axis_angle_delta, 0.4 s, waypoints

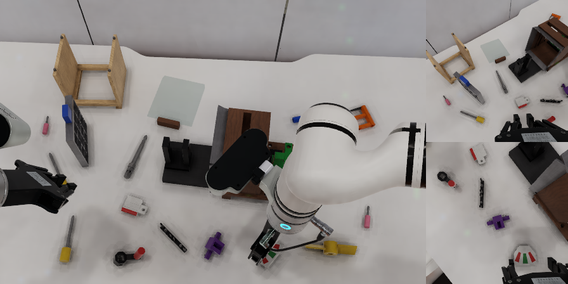R 285 -32 70, -1 2 -100, 79 -61 -2, 60. L 325 273 177, 39 -28 -88, -58 -81 0, 16. Camera 94 51 776, 46 2 -89, 4 -100 0

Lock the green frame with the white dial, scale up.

right position: -0.1 0.0 -4.8; rotation: -0.46 -0.02 -0.89 2.1; gripper: 6.1
left position: 0.0 0.0 0.0; rotation: 0.85 -0.18 -0.49 0.1; gripper: 1.6
